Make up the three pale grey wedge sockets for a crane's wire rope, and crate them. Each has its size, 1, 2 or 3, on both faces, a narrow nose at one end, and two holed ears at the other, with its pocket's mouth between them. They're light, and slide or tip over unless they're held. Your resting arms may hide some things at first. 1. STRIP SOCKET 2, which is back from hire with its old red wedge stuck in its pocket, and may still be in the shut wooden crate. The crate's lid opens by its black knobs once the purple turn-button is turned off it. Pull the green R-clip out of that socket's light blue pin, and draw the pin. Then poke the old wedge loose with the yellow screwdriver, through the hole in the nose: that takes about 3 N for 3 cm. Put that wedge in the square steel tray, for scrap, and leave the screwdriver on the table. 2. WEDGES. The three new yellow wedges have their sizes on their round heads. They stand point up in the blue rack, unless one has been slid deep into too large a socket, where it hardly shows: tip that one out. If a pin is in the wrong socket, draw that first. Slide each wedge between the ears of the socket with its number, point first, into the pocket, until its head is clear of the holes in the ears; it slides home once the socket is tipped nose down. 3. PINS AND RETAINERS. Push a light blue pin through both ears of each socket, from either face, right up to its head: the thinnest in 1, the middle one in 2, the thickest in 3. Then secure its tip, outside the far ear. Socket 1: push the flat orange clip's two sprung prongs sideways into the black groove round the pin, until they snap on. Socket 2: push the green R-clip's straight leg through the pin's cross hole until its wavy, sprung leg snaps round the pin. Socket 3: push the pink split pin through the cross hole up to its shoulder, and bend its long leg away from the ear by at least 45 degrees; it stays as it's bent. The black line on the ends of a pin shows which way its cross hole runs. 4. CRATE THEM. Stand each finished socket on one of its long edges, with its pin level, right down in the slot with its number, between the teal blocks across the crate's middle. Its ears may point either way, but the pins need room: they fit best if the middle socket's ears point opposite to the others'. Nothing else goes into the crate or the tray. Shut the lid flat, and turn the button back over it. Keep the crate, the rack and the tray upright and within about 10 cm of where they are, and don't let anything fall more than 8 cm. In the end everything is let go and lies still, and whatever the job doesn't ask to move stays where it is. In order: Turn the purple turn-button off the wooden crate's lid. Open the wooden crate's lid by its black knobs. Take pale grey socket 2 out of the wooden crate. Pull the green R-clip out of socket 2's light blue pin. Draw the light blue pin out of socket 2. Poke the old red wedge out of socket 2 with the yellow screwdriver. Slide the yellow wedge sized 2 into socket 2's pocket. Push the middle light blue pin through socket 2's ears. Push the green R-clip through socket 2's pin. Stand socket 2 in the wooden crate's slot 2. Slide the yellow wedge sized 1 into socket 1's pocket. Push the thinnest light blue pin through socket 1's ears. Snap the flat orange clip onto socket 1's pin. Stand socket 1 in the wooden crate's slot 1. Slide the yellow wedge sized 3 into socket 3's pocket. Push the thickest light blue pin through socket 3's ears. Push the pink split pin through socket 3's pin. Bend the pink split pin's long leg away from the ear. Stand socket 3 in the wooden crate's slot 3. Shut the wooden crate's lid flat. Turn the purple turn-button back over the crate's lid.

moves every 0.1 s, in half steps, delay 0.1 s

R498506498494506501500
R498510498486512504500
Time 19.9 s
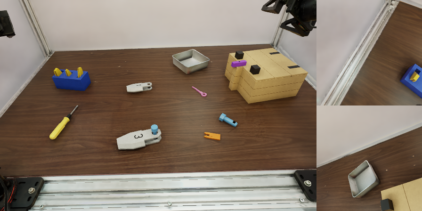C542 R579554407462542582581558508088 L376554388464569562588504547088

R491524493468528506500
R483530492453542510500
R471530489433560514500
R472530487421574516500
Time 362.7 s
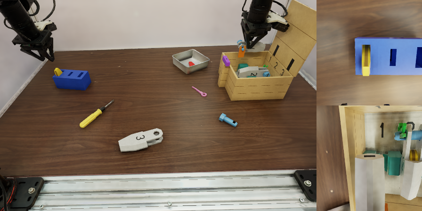C542 R574585422507598516500516401021 L397584411505597523598500481031

R498594496481500474490
R502564496487500479490
R502540498494500487490
R502542498497500488490
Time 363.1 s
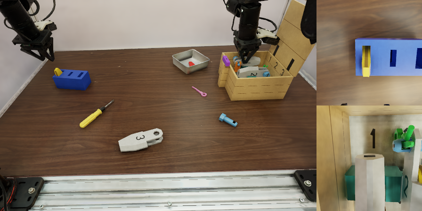C542 R574598422516598507500507400021 L397584411505597523598500481031

R500544496495498491490
R499542494493498491490
R498530496495498493490
R496526497495498493490
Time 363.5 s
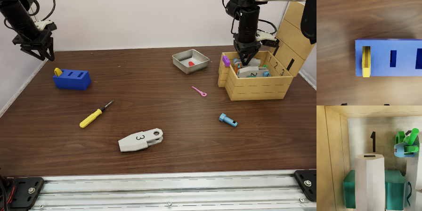C542 R574600422517598508500508400021 L397584411505597523598500481031

R497526494493498493490
R497528490493498493490
R497526490493498493490
R497526490493498493490
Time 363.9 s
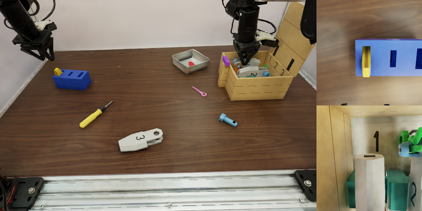C542 R574601423518598508500509400021 L397584411505597523598500481031

R499522492493498495490
R499518494494500497490
R500514498
R500504500
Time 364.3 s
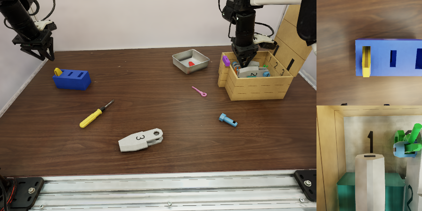C542 R574604421521598506501505400021 L397584411505597524598500481031

R500500500
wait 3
R500500500500500500514
R500500500500500500510
R500500500500500500509
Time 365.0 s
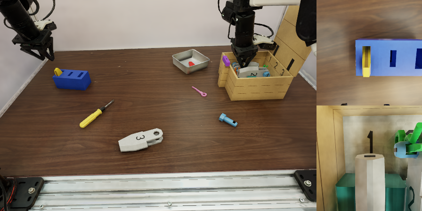C542 R574604421521598505501505400026 L397584411505597524598500481031

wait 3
R502496498
R504492498
R498476496
R491458495
R487440495
R483426496
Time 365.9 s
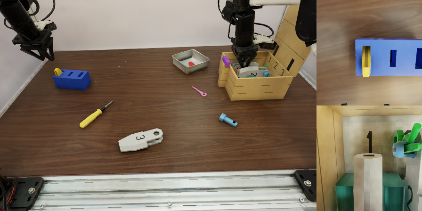C542 R574603421521598505501505400031 L397584411505597524598500481031

R487436492
R492454485
R500474484494500499500
R501484488
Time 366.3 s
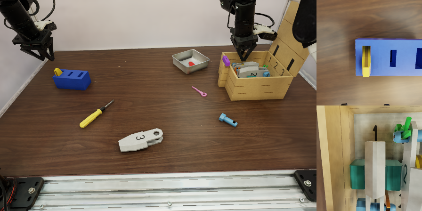C542 R571595422521598507501507400031 L397584411505597524598500481031

R499486492
R498484496
R498482498
R498482500
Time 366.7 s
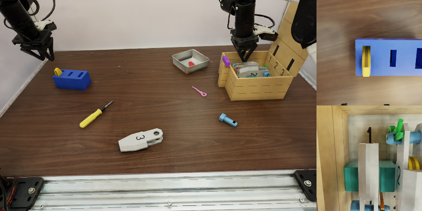C542 R572595421521598505501504400031 L397584411505597524598500481031

R498484500
R498490498
R498496498
hold
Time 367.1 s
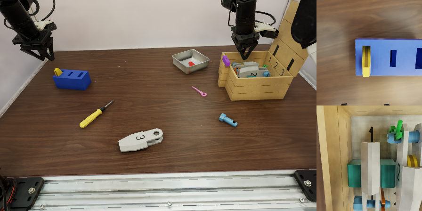C542 R572593421521598505501505400031 L397584411505597524598500481031

hold
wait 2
L502510504
L503518508
L506540517
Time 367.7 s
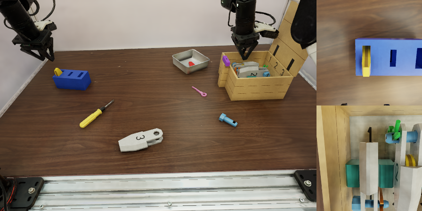C542 R572593421521598505501505400031 L397584411505597523598500481031

L509558527498498498500
L510574533
L510588535
L511584527
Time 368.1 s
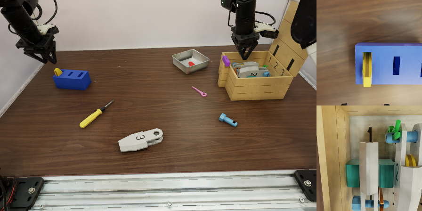C542 R572593421521598505501505400031 L397589413505597524598500481031

L511568521
L508544519
L508532517
L508528513
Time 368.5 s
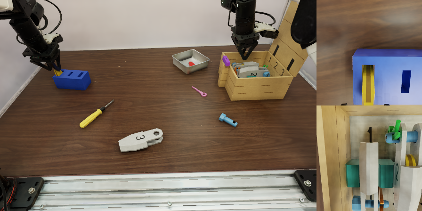C542 R572593421521598505501505400031 L397596415505597524598500481031

L509530507
L509530505
L508530503494498499500
L510528503494498499500
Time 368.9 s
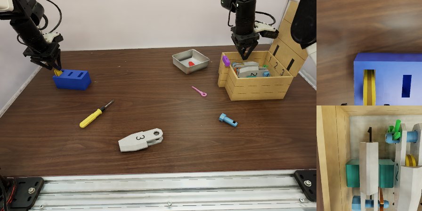C542 R572593421521598505501505400031 L397596416505597525598500481031

L510528503494498499500
L508524503
L506512501
L506502503
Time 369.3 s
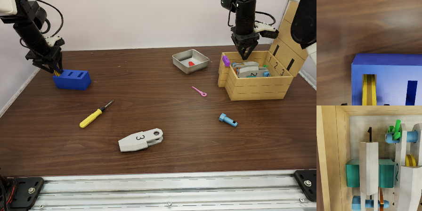C542 R572593421521598505501505400031 L397600416505597522599499483031

L504496502
L502496502
L500496500
L498496500
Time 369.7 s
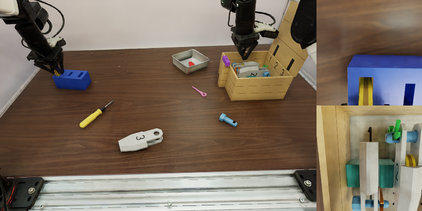C542 R571593421521598505501505400031 L398600416505597522599499483031

L498496500
hold
L498496500
hold
L500496500
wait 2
L498496500502500500470
L496496500502498500470
L496496500502498500484
L498498500500500500490
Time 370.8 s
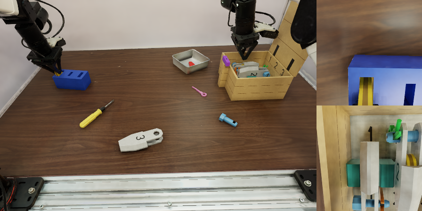C542 R571593421521598505501505400031 L397600416505597522599499483011

L500498500500500500490
L500498500500500500490
R498490502508500501500 L500492500
R497482506516498502500 L500484500
R484456498529492507525 L500466500
R475418491540486513525 L500448500
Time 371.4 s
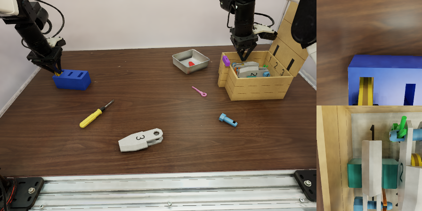C542 R571595421521598506501506400035 L397600416505597522599499483011

R450374484553474526516 L500426500
R430348484561464537500 L500412498
R408358473562452545500 L500410496
R391376469560444549500 L500410496
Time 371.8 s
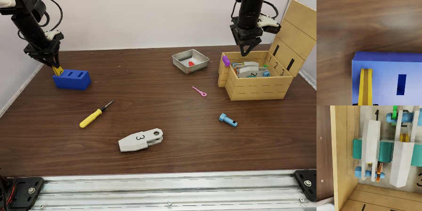C542 R564581416509596527509526404055 L397593417505598521599499483011

R380408460561436553500 L507422491504498498490
R370422459563432557500 L512432486505498495490
R368436458567428558500 L534446482512490482490
R362436460572428562500 L552446484522484469490
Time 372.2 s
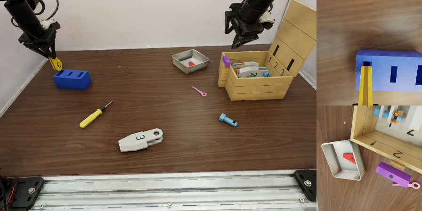C542 R549570406477586546524551417055 L398585417505597523599499484011

R364438462574430562500 L588448477532478446490
R368438460574432562500 L616446476540476429490
R383438464569438558500 L639446479542476410490
R395438466565444555500 L653442484544478398490
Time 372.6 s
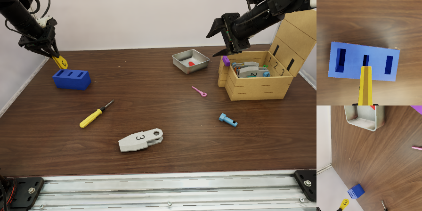C542 R532571397443564551530574440055 L407581409520592533598481494011

R414440472560454547500 L658446487537486393490
R428446474555460542500 L660448487531494389490
R441460475551466536500 L654446489523506392490
R447478476544468533500 L649444486518514395490
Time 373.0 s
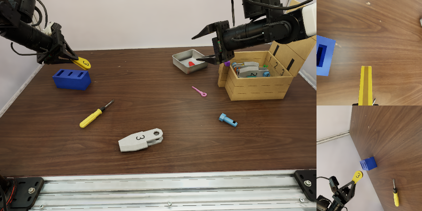C542 R520569392422541547524589461055 L427581402553571547581441499011

R450494474540470529500 L639440483513522404490
R454498471540472529500 L632438476511528410490
R456496469540472529500 L618440476509532420490
R460494469540474529500 L606456475504536431490
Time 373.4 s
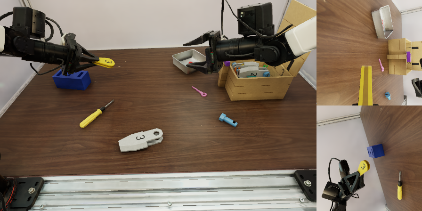C542 R513573389413528541518595473055 L447580397579543544549413496011

R462494468540474529500 L590470475499536444490
R466494468540474529500 L579472472500536452490
R468498466538476528500 L571476469501536458490
R472502465536478528500 L568480466499538462490
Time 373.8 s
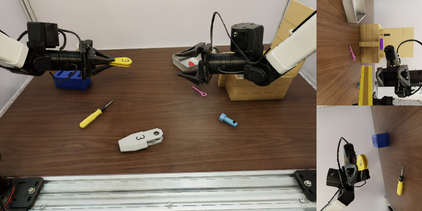C542 R506579386407516534511598484055 L460580394592523531525403496011

R478500466531480524500 L568490464498540466490
R484496470527484521500 L568494462498542468490
R495482476522488517500 L564496464499540472490
R500470482520492516500 L561492470501538474490
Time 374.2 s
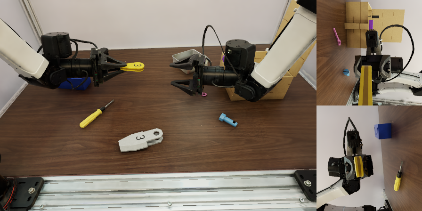C542 R502585383404508527506599491055 L470584390598511515511401501011

R502468486518494512500 L548480480506530479490
R505474487513496510500 L535474486510524483490
R505480487511496507500 L521474489510516487490
R505482487511498507500 L511476495511510491490
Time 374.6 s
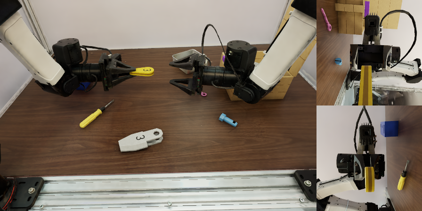C542 R502583382403503526502600496055 L476585387600503503503400504011

R505486489509498505500 L508484497509508493490
R505490491506498503500 L508488499509506495490
R503494496 L508490499509506495490
R502496498 L508492499508506497490
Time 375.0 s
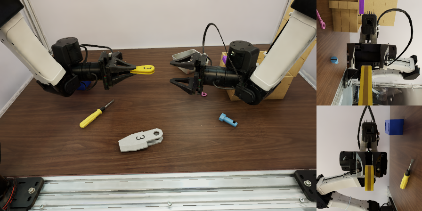C542 R502582381403500524500600499055 L477583386600501501501400503011

L506494499506504497490
L504494500
hold
hold
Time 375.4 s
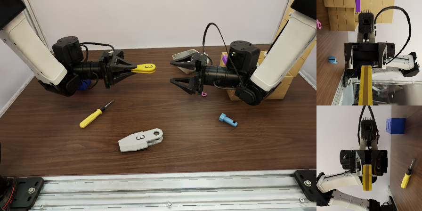C542 R502581381403500524500600499055 L478582386600500499500400500011

hold
hold
hold
R494500503
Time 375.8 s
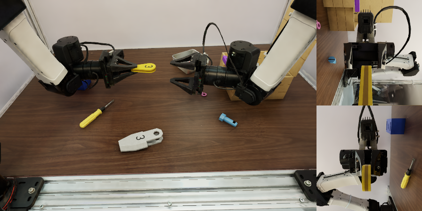C542 R502581381403500524500600500055 L478582386600500499500400499011

R489498505
R473496509500502500500
R455494513502502500500
R440492521
R433494528502506500500
R441502529500506498500
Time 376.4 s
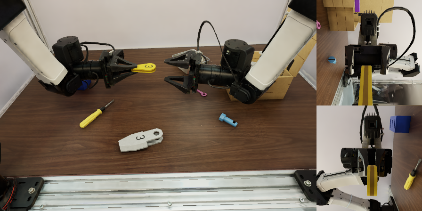C542 R497579381403498522499600502055 L478582386600500499500400499011

R449508528498508496500
R461508525498506496500
R469508524498506496500
R478508521498506498500
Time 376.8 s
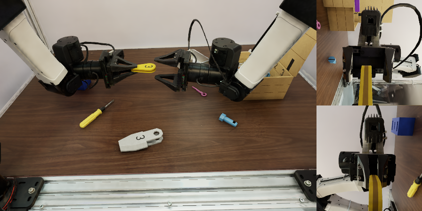C542 R490579383403499523499600503055 L478582386600500499500400499011

R484508516
R486506514
R488504514
R487502512
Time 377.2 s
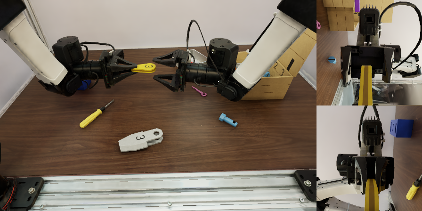C542 R489580383403499524500600502055 L478582386600500499500400499011

R487502512
R489502509
R495502507
R498502504
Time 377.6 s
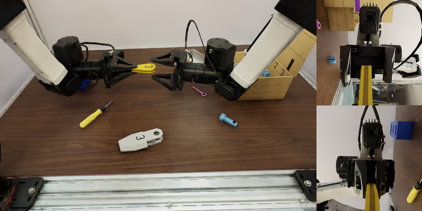C542 R488580384403499525500600502055 L478582386600500499500400500011

hold
hold
hold
R500498502500500500460
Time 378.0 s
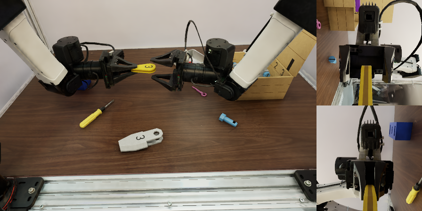C542 R488580385403500526500600502055 L478582386600500499500400500011

R502498504500500500460
R502498502500500500460
R502498502500500500483
R502498502500500500489
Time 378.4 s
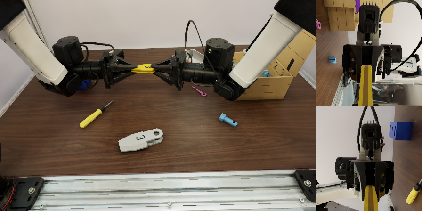C542 R488580385403500526500600502012 L478582386600500499500400500011

R502498502500500500489
R502498502500500500489 L500500500500500500516
L500500500500500500516
L500500500500500500515
R502494500
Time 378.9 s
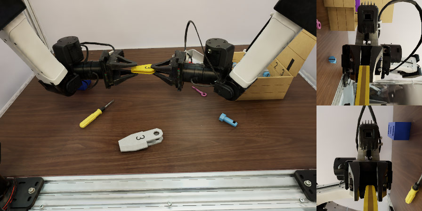C542 R488581385403501526501600501012 L478582386600500499500400500026

R502492500
R500492500
R500492500 L494500501
R500492498 L488500501
R500492498 L470500502
R500492498 L454502500
R500492498 L439504493504502503540
R500492500 L428508485509502505540
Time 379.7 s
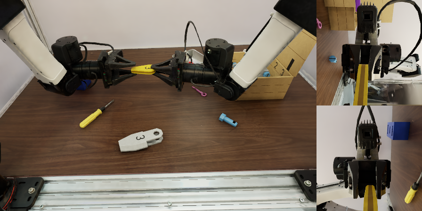C542 R488581385403501526501600501011 L476582387600500499500400500033

R500494500 L442510469517504508536
R500496500 L459506459526508511512
L478510448534510516508
L483518442539510520500
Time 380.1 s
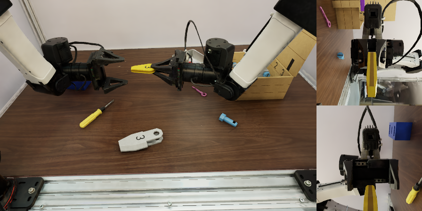C542 R488580385403500526500600502011 L469584385600504499503400494076

L484530431545510525500
L486540421552510530500
L487550409563510537500
L490558398574512543500
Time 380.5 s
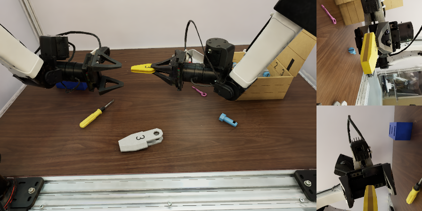C542 R488580385403500526500600502012 L467583378599514497513405470077

L488566385585512550500
L486570381593512555500
L482572381593512555500
L479568396591510553500
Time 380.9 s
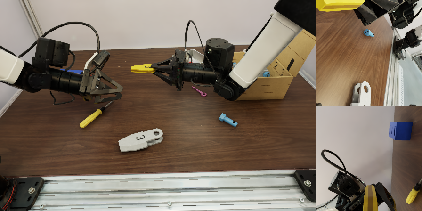C542 R488580385403500526500600502012 L468588361594534500526429435077

L476564418580506549500
L474562435572502546500
L474558449563500541500
L474554455557498537500
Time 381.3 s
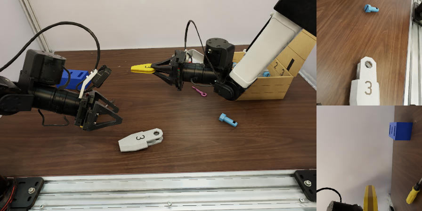C542 R488580385403500526500600502012 L468592345587549510530466411077

L475548463548498532500
L476544471540498527500
L476538487529494523500
L475534497518494518500
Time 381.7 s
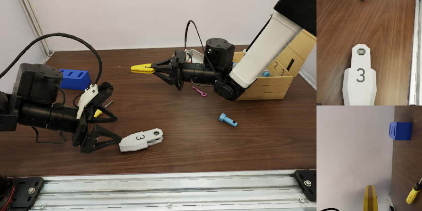C542 R488580385403500526500600502012 L468595337581555519529491405077

L476530503512494515500
L478526505507496509500
L482524500505498507500
L483524496503500508500
